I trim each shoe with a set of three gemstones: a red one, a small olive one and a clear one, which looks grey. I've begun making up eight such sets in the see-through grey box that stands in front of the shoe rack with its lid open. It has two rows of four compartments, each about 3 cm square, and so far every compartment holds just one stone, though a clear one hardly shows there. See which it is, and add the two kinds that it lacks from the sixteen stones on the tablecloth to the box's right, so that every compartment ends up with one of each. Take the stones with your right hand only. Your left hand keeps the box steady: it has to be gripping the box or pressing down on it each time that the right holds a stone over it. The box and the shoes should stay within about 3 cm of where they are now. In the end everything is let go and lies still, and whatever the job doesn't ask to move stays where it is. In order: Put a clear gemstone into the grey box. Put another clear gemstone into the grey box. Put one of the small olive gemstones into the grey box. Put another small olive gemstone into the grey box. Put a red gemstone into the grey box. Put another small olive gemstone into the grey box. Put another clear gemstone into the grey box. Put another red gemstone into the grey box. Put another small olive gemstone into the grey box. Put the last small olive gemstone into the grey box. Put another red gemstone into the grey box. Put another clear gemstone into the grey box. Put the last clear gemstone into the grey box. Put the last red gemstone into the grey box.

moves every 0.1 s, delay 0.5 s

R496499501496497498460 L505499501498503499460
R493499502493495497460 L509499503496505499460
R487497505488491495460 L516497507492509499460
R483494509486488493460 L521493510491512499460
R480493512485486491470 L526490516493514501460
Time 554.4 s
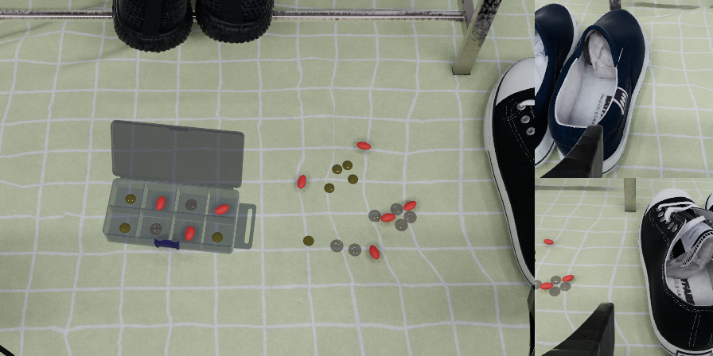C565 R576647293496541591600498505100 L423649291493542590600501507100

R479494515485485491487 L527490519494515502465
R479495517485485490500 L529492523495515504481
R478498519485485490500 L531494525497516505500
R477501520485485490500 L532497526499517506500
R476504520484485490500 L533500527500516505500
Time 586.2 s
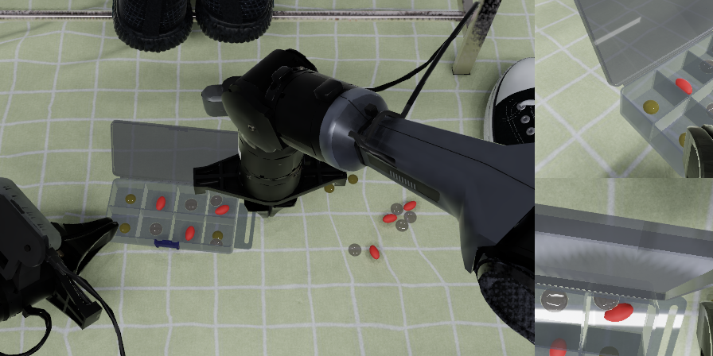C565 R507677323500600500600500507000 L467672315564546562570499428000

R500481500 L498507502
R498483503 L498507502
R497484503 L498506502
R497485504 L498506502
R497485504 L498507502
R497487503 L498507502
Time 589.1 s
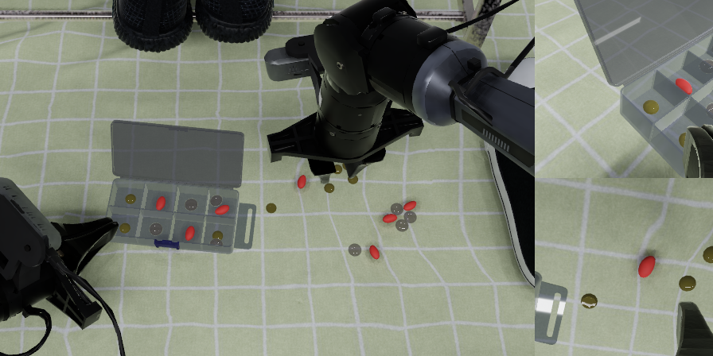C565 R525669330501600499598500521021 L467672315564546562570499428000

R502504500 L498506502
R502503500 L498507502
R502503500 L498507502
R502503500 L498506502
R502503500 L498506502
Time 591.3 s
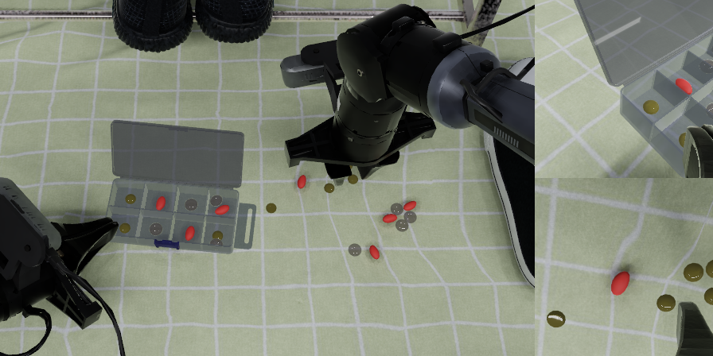C565 R528674332500600500597500524021 L467672315564546562570499428000

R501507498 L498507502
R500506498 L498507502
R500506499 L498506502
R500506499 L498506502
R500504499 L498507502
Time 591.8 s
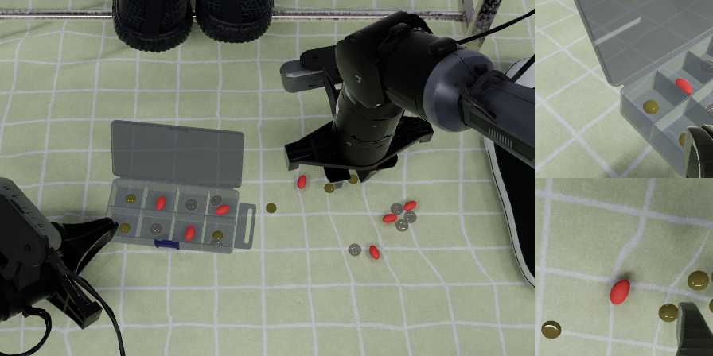C565 R528676332500600500597500524021 L467672315564546562570499428000

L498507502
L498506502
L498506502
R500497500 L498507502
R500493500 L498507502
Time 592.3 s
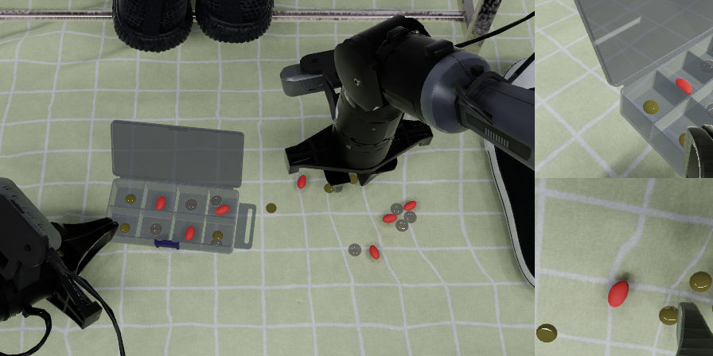C565 R528677331500600499597500524021 L467672315564546562570499428000

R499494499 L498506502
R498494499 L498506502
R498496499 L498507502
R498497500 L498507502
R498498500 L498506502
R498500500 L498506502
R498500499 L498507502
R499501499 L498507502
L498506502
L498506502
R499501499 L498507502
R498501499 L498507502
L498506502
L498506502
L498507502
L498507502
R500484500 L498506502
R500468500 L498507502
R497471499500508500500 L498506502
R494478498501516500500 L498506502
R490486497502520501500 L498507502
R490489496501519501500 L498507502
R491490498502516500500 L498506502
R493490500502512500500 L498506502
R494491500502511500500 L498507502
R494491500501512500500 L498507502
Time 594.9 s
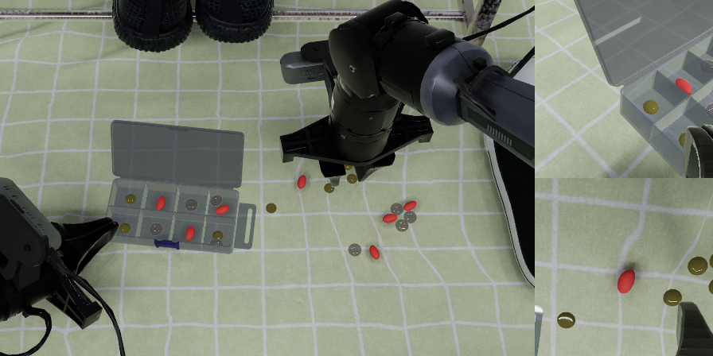C565 R526673330500600498599500511021 L467672315564546562570499428000

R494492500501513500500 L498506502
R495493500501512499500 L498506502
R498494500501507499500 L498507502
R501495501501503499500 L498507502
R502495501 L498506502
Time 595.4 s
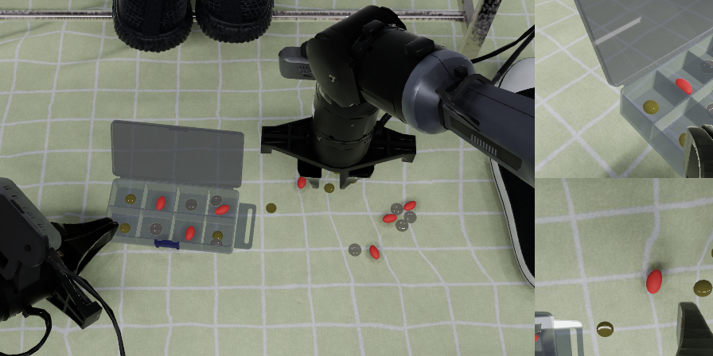C565 R522672329499600499600500491021 L467672315564546562570499428000

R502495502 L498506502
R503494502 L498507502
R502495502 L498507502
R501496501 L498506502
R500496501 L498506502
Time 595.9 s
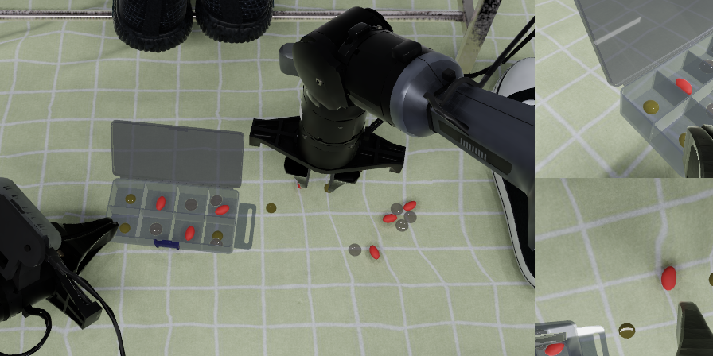C565 R520671328499600499598500480021 L467672315564546562570499428000

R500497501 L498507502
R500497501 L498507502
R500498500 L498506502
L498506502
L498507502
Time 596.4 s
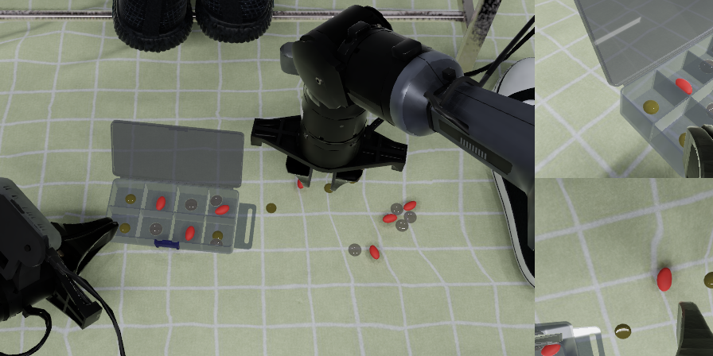C565 R521671328501600499598499481021 L467672315564546562570499428000

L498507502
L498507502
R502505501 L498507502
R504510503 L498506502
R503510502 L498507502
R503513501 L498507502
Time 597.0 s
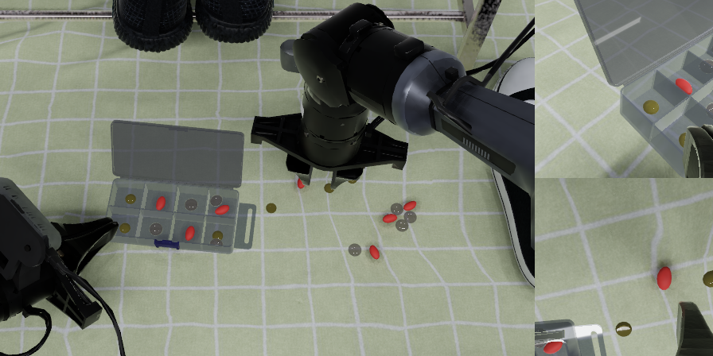C565 R521670329500600500598500481021 L467672315564546562570499428000

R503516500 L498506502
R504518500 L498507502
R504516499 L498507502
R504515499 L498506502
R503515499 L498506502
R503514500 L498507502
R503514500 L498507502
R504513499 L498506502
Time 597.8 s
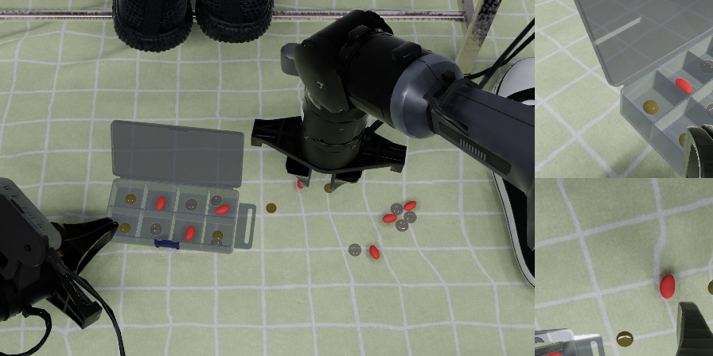C565 R521673329500600500598500481021 L467672315564546562570499428000

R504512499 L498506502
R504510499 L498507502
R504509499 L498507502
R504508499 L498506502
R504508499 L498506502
